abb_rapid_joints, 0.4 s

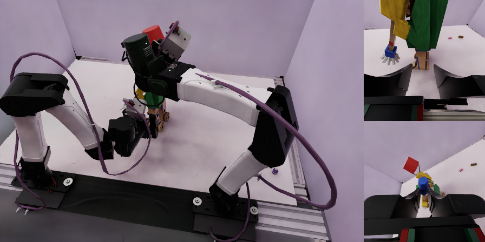R joints 65 74 70 -14 66 49, 282 -56 344, 99 -5 -12, -10 -84 -53, 22. L joints -75 105 33 66 -65 -7, 250 -5 108, 99 -15 -3, -15 -99 1, 62. Camera -346 -219 727, 70 11 -71, 15 -99 0
T_ROB_R: MoveAbsJ [65.1,73.9,69.6,-13.6,66.3,48.5], vmax, fine, tool0;
T_ROB_R: g_MoveTo 21.6;
T_ROB_L: MoveAbsJ [-74.8,105.2,33.3,66.2,-65.2,-6.7], vmax, fine, tool0;
T_ROB_L: g_MoveTo 61.8;

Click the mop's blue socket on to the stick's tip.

T_ROB_R: g_MoveTo 11.3;
T_ROB_L: MoveAbsJ [-71.2,110.8,35.5,73.0,-63.2,-2.6], vmax, fine, tool0;
T_ROB_L: g_MoveTo 62.2;
